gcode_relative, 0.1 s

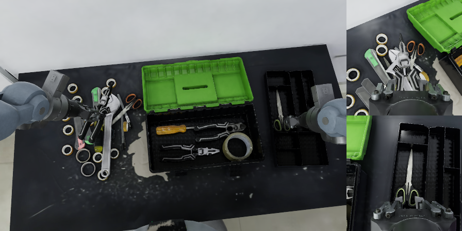R 380 -436 72, 25 0 -97, 2 -100 0, 26. L 463 195 111, 17 -35 -92, -56 -81 20, 48. Camera 145 -18 1014, 30 -3 -95, -11 -99 0

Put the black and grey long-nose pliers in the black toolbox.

T1 G91 G1 X0.0 Y0.0 Z0.0 A0.0 B0.0 C0.0 S26.1
T2 G91 G1 X-6.1 Y-13.1 Z2.8 A0.3 B-0.5 C-2.9 S4.5
